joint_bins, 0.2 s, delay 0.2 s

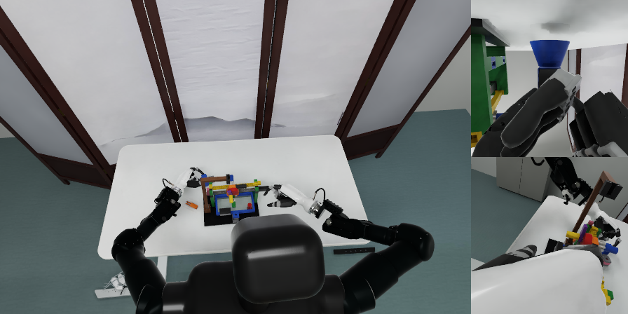R joints 61 -56 -6 106 -52 -24 22, 364 -90 213, -16 93 -34, 93 25 27, 34, tips -18 137 187, -13 184 188, -25 143 149, -46 148 144, -68 151 138. L joints -52 26 -13 -53 46 12 -4, 561 164 74, 25 -93 -25, 97 26 1, 23, tips 45 119 189, 45 182 194, 49 130 149, 69 134 140, 89 138 129. Camera -104 41 1182, 57 -2 -82, -4 -100 -1

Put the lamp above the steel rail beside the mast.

135 142 127 129 139 135 102 107 128 128 128 128 128 128 128 128 128 128 128 128 128 128 128 138 147 126 110 125 129 120 0 128 128 128 128 128 128 128 128 128 128 128 128 128 128 128
